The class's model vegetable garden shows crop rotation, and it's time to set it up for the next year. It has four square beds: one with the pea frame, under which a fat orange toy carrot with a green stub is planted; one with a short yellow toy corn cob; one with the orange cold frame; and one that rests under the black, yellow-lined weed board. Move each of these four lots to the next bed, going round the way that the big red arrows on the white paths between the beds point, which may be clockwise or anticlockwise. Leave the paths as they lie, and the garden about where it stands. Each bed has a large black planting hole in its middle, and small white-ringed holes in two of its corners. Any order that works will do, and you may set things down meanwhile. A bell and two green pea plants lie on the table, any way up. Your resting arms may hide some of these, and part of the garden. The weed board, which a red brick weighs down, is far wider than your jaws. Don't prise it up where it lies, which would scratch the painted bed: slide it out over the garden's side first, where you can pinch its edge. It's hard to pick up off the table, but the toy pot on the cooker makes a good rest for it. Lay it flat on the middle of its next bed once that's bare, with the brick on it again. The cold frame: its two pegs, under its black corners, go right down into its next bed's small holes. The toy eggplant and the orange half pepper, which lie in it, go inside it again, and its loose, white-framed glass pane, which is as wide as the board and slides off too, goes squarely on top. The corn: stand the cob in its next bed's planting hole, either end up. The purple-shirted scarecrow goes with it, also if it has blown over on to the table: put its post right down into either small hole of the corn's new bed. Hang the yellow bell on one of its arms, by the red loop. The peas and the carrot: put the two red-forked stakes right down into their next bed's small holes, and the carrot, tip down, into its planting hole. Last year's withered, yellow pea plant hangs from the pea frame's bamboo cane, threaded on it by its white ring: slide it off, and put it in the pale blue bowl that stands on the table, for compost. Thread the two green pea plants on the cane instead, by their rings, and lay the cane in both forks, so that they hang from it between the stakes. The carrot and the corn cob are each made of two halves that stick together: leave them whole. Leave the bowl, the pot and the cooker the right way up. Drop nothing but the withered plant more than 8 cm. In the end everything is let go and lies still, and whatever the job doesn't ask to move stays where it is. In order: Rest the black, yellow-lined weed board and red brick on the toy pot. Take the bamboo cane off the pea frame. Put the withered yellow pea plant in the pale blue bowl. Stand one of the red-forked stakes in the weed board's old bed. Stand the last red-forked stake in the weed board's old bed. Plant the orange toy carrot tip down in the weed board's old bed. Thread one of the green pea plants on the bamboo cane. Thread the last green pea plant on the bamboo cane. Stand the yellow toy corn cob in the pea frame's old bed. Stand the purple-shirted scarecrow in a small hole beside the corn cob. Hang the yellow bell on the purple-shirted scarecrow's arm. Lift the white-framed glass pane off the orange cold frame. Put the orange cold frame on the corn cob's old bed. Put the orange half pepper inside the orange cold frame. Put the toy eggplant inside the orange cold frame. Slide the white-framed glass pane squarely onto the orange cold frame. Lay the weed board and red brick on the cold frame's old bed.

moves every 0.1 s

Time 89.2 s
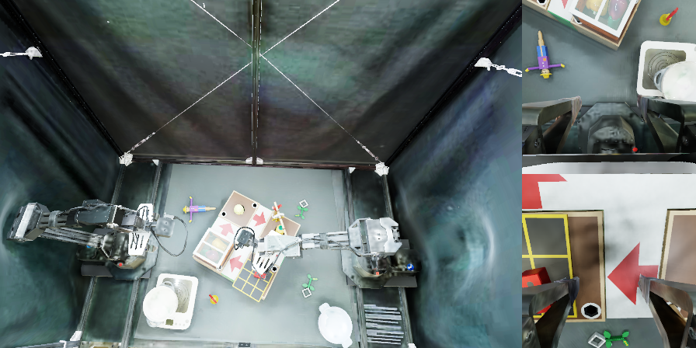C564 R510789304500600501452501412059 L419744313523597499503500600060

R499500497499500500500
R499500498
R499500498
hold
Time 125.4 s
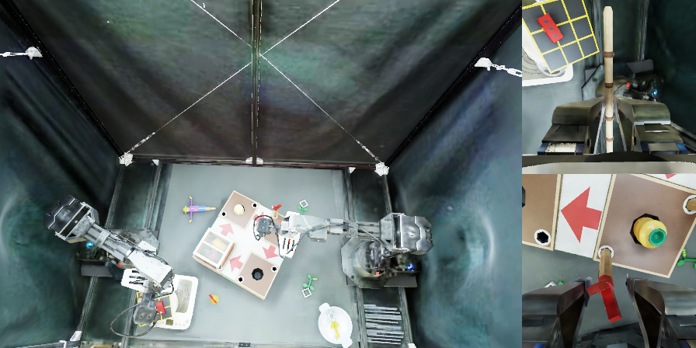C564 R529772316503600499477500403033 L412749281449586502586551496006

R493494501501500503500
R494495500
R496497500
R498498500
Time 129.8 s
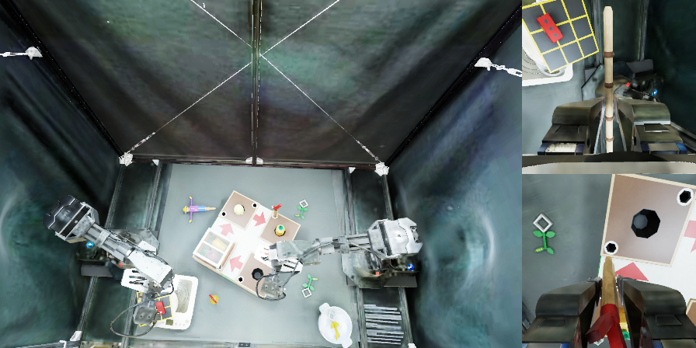C564 R517767297501600501596499471014 L411749281449586503586551496006

R495518493500490502490
R498513497
R499505498
R500500497
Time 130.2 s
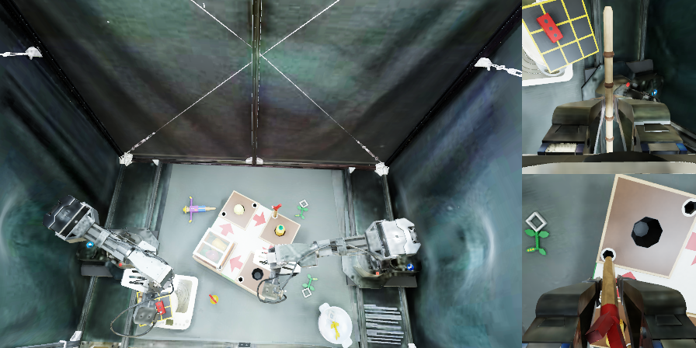C564 R516771296500600501597500475014 L411749281449586503586551496006

R501499498
R501499498
R500498497
R500498497
R500498498
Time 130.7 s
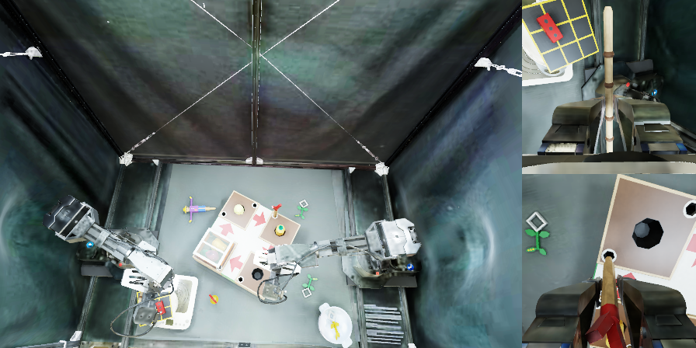C564 R517771296500600501597500476014 L411749281449586503586551496006

hold
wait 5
R500502500
R501506500501501499490
R501505499
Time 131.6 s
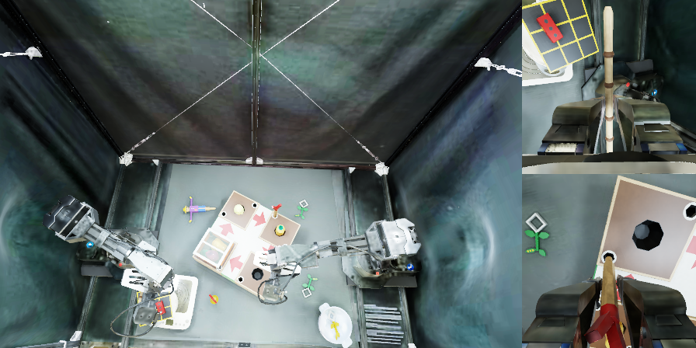C564 R517772295500600501597500476014 L411749281449586503586551496006

R501506500
R501508501
R501509502
R500509502
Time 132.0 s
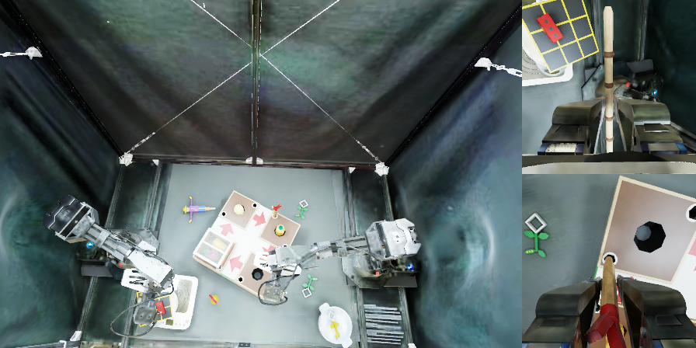C564 R517773295500600501597500477014 L411749281449586503586551496006

R500510502
R500511502
R500511502
R501512502
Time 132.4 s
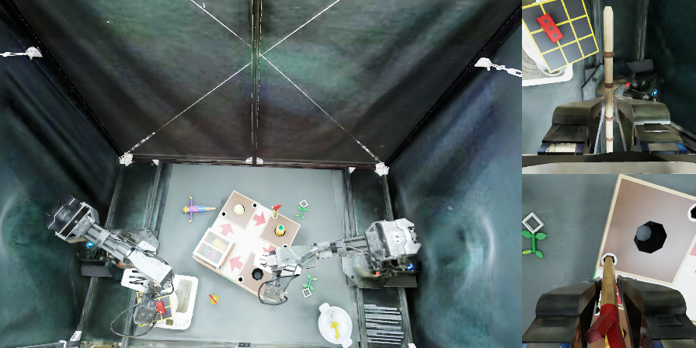C564 R517775295499600501597501477014 L411749281449586503586551496006

R500513501
R501513501
R500512500
R500513501
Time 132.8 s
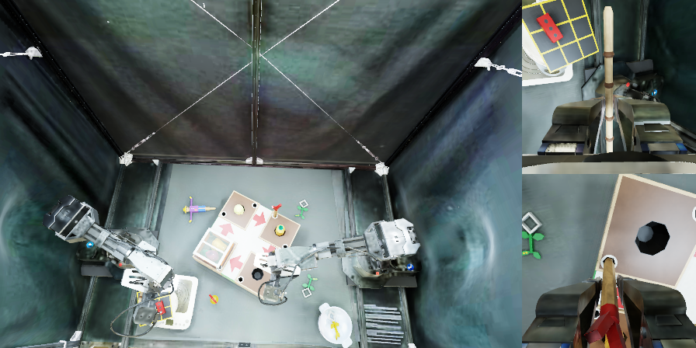C564 R517777295499600501597501477014 L411749281449586503586551496006

R501512501
R500512500
R499511500500502499490
R499509500
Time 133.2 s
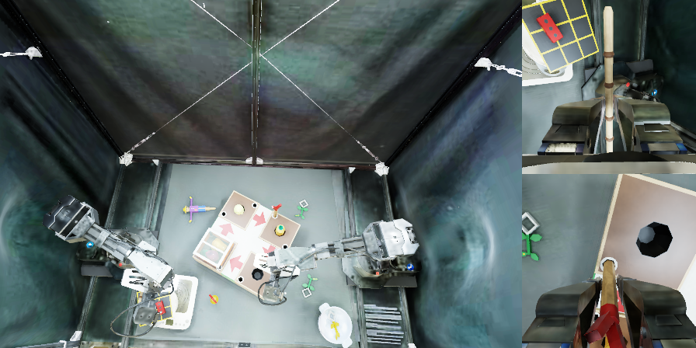C564 R517779295499600501597501477014 L411749281449586503586551496006

R499507501
R499507500
R499507501
R500507500
R499507501
R499507501
R500507500
R500503500500501500517
R500500500500500500517
R500500501500500500512
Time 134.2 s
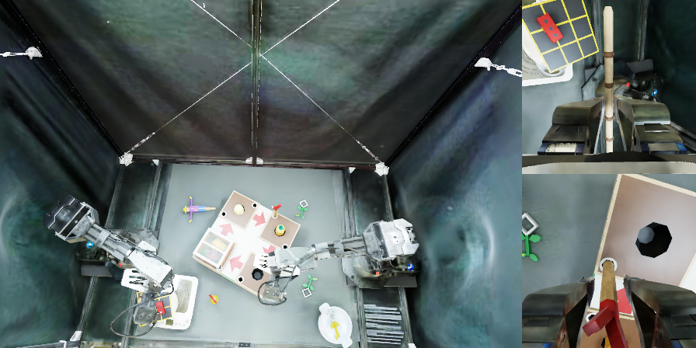C564 R516779295499600501597501477028 L411749281449586503586551496006

hold
R501491501
R501480500
R500468513500510500500
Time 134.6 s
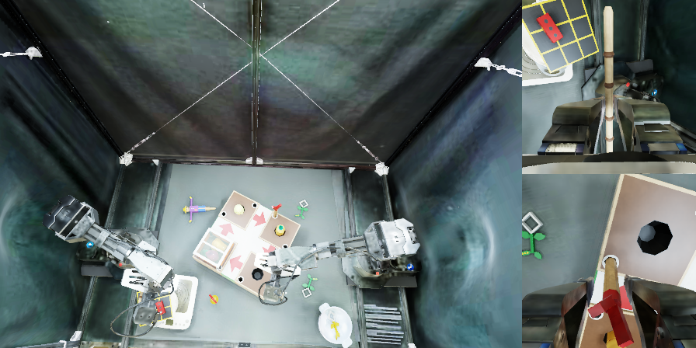C564 R517776295500600501597500476029 L411749281449586503586551496006

R498460526499519501500
R498456546499533501500
R498455561499542501500
R499455566499546501500
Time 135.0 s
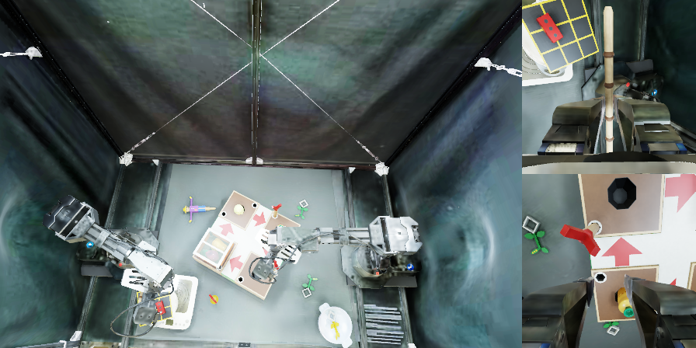C564 R517762310500600501580500441029 L411749281449586503586551496006

R500454566499546501500
R500454566499546501505
R500458565499545499505
R500475566498546499500
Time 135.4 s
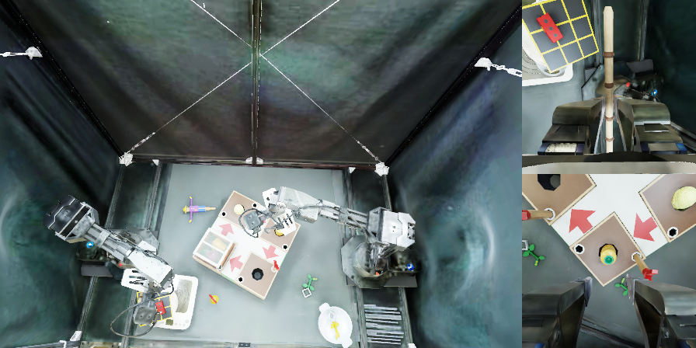C564 R518746332500600500536500407033 L411749281449586503586551496006

R501491568499547500500
R500525549499533500500
R498552529500518500500
R497561511500507499500
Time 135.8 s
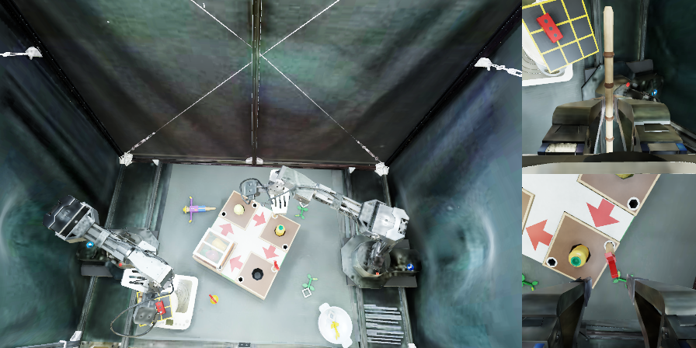C564 R518755346499600500501500400033 L411749281449586503586551496006

R498558505
R500546504
R500536504
R501522503
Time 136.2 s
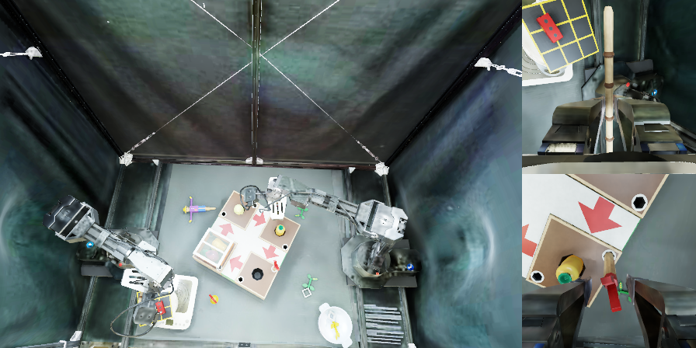C564 R517769347499600500500500400033 L411749281449586503586551496006

R501511504
R501507503
R501505503
R501504503
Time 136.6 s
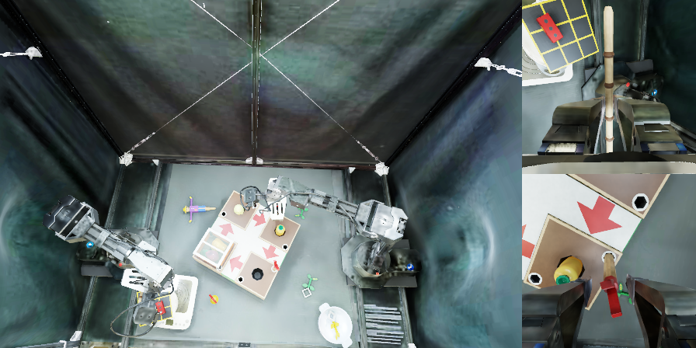C564 R518770347499600500500500400033 L411749281449586503586551496006

R501504503
R501503503
R501502502
hold
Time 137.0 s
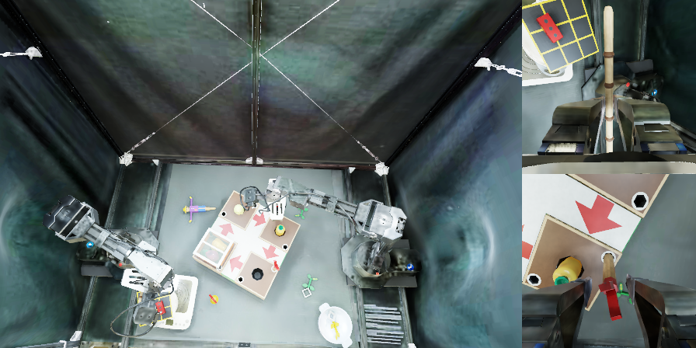C564 R518771347500600500500500400033 L411749281449586503586551496006

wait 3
R501511501
R501522502
R501527501
R501526500
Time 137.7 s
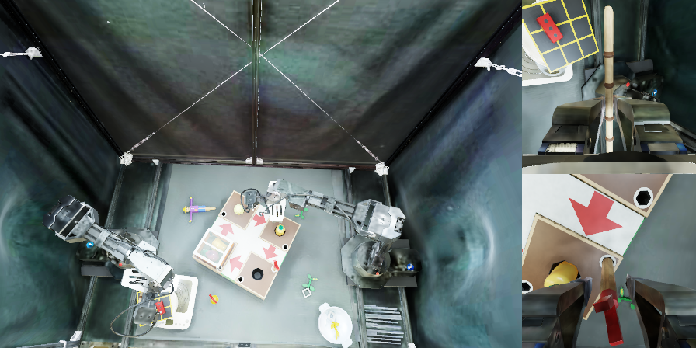C564 R518778347500600500499500400033 L411749281449586503586551496006

R499513501
R498503500
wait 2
R499499500
R499498501
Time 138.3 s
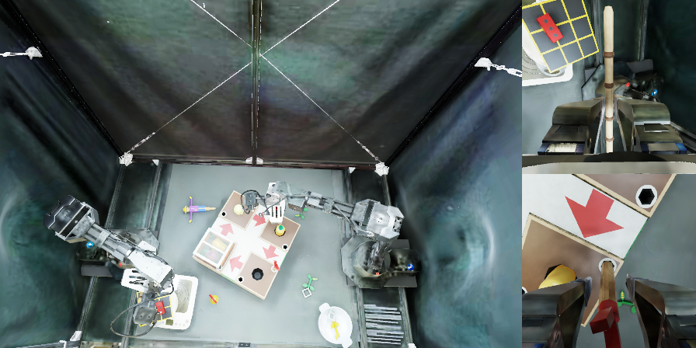C564 R518780347500600500499500400033 L411749281449586503586551496006

R498498500500499501472
R499498500500500501472
R499499500500500501485
R500500501500499500492
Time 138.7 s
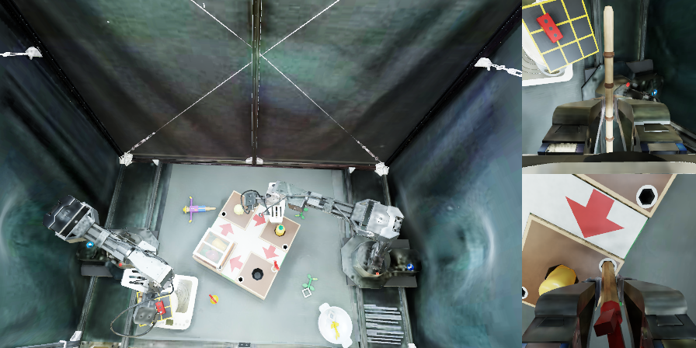C564 R518780347500600499499499400014 L411749281449586503586551496006

R499499500500499501492
R499499500500500501492
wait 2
R500490501
R500481500
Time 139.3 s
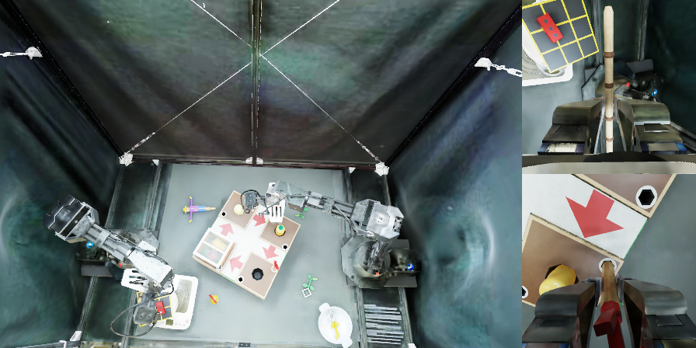C564 R518779347500600499499499400014 L411749281449586503586551496006

R500470500
R500463499
R495457488500492501490
R490454477501484501490
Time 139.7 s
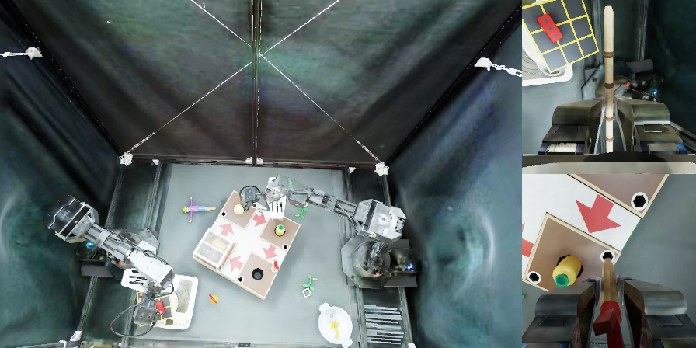C564 R517768347500600499503499400014 L411749281449586503586551496006

R479470455501468500490
R469486435501456500490
R464497424501449500490
R464503423501448499490
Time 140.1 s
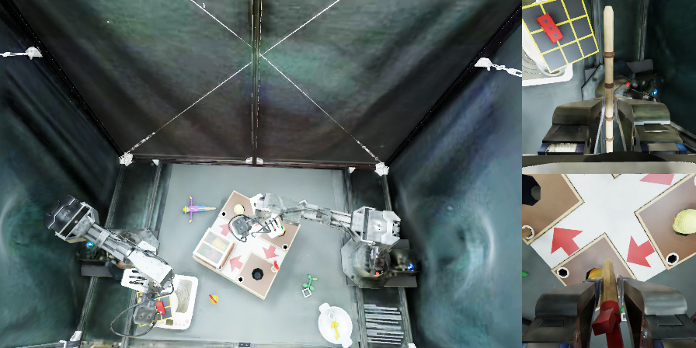C564 R506762327499600500554500416014 L411749281449586503586551496006

R464504424501449499490
R465504426501449499490
R467503426501450499490
R468502427501451500490
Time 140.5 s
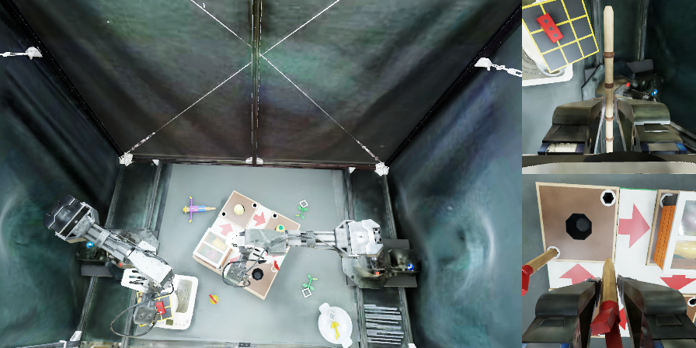C564 R493763302499600500594501465014 L411749281449586503586551496006

R473508438501458500490
R478513448501466500490
R488520469501481499490
R496524485501492499490
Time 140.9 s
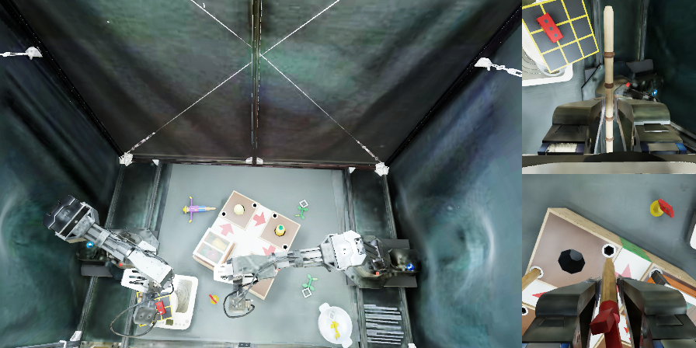C564 R485768287499600501600501500014 L411749281449586503586551496006

R499515494
R502510496
R503504497
R504504497
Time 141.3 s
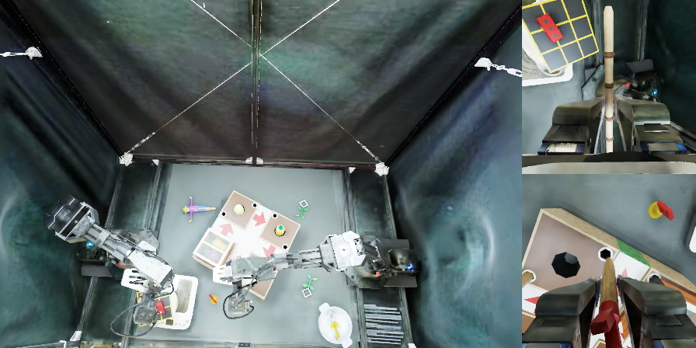C564 R484771287498600501600502501014 L411749281449586503586551496006

R504504497
R503502498
R502502497
R502501497
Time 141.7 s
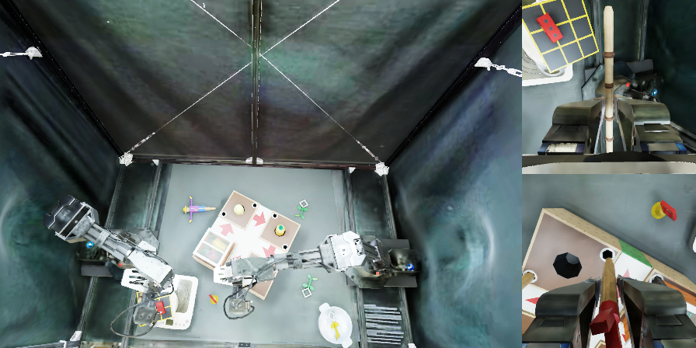C564 R485772286499600501600501502014 L411749281449586503586551496006

R501500498
hold
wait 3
R501502500
R501506499499500499490
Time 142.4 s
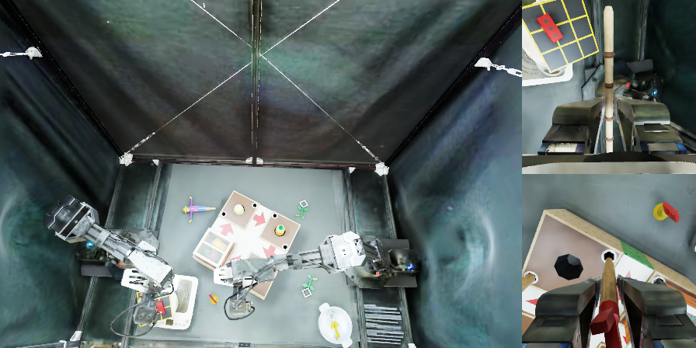C564 R485772286500600501600500502014 L411749281449586503586551496006

R501505500
R500503500
R500505500
R500506500
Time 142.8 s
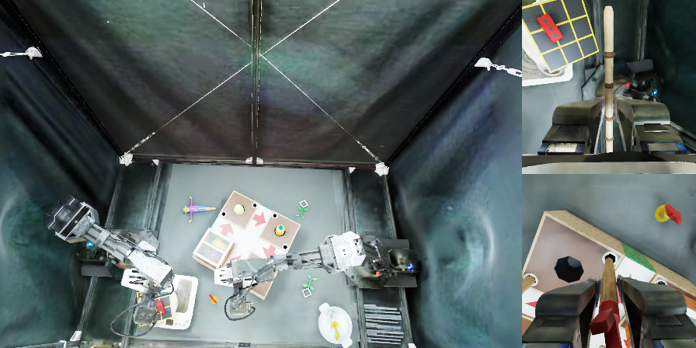C564 R486773286500600500600500502014 L411749281449586503586551496006

R500506501
R500507501
R500508501
R500507501
